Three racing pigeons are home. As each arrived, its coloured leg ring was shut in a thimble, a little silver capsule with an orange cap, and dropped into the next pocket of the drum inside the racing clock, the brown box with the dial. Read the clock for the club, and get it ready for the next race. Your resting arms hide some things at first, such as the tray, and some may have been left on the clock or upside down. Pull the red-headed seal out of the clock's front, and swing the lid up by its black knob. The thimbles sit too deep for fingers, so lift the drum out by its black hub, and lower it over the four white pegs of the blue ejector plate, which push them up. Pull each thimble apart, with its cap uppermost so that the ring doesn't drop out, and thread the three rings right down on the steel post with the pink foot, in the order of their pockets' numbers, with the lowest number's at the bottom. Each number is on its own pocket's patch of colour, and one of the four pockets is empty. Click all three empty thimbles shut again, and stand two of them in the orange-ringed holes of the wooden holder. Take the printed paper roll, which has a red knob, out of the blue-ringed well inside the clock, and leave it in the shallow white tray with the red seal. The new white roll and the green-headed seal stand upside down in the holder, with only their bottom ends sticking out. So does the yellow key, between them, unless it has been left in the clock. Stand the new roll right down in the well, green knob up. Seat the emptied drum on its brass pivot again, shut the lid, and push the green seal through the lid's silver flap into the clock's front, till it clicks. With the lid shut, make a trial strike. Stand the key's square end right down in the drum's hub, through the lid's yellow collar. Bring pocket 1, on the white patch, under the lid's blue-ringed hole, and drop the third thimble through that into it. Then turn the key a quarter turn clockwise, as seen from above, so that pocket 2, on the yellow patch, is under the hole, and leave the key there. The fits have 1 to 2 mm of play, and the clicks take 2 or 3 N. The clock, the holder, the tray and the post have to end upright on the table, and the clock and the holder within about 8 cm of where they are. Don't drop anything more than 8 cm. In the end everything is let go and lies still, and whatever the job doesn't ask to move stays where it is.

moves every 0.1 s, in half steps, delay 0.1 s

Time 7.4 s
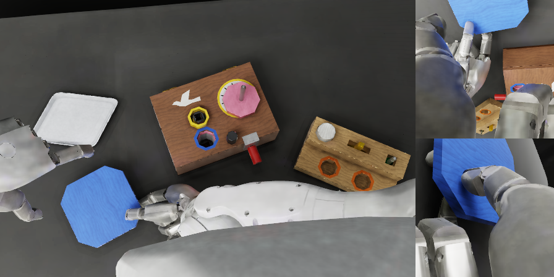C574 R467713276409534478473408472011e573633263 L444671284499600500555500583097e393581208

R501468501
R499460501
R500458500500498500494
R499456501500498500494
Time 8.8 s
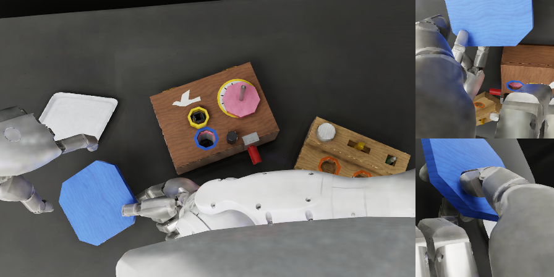C574 R467700277409535478472408472008e577627267 L449673288509598483543511589086e397580219

L552514536452466483488
L552514536454466481492
R503474503503498500494 L552516536454468481489
R507450504504496499494 L551516534454468481492
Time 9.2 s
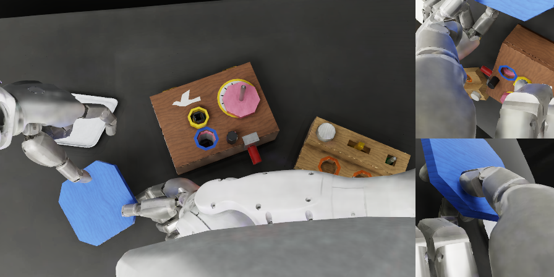C574 R467696276409535477473408471008e579623269 L461676298534581452520543588066e407582239

R515420513513490496494 L553516535454466481489
R522396517518482493494 L553516535452466483491
R529418524531472489494e512388547 L551516534454466481488
R535444527543462486494e498380541 L551516534455466483492
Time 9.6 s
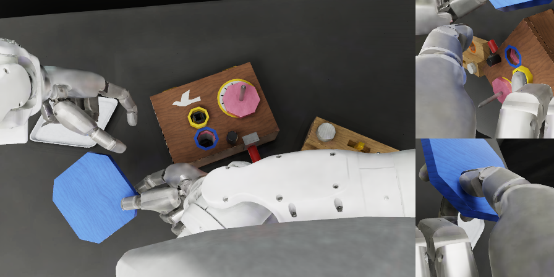C574 R472681278415543470473415454008e582610274 L470678305556558441508567573050e416590249

R532456527545458486494 L552516533452468483489
R534470526544460485494 L553516535454468481492
R532480524543460486494 L549516522463474485493
R531484523543458486494e476414507 L545514509472480488495
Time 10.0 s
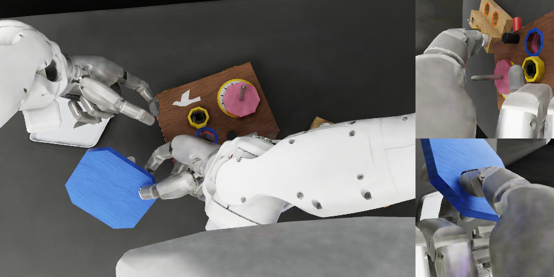C574 R480674284435566462488442420008e580588279 L482681312578527444503588547034e427600256

R529486522544460485494e469414503 L541514493486490494500
R528484523544460485494 L541514476
R531488520544458485494 L523506486
R529488522544458485494
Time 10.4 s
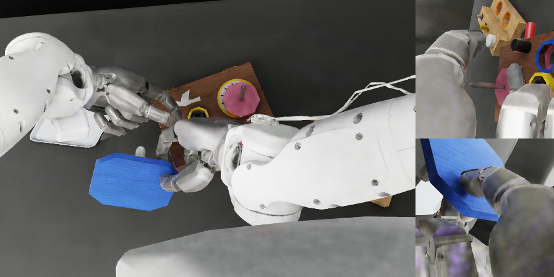C574 R487672288452582469508468405008e576574279 L488683309579524444503590543033e429602257

R529488522543460486494
R531488520543458486494
R528488520544458485494
R528488520544460485494
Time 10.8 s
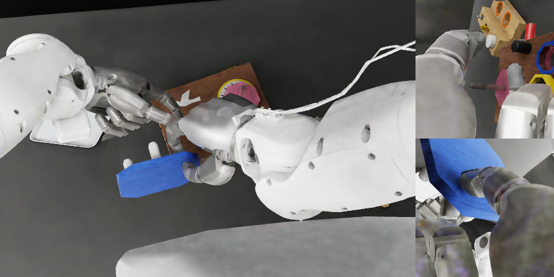C574 R494669292472595488541501409008e570561276 L488683309579524444503590543033e429602257

R531488520543460486494
R529488522543458486494
R528488520544460485494
R530488519544460485494e494480489
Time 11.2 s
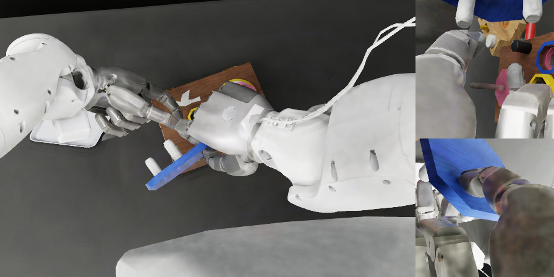C574 R500667296482598510565520426008e565555273 L488683309579524444503590543033e429602257

R524490516535466488494e518492499
R521492516526476492494
R511496509513486496494
Re507500501
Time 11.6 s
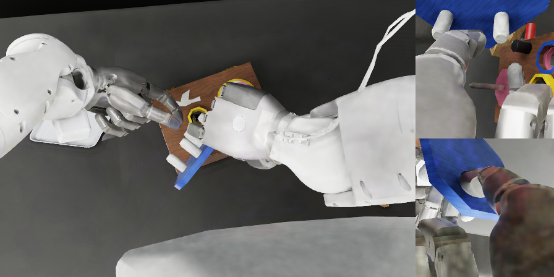C574 R505666299485595526579527445008e564552272 L488683309580524444503590543033e429602257

Re510502502
hold
hold
hold
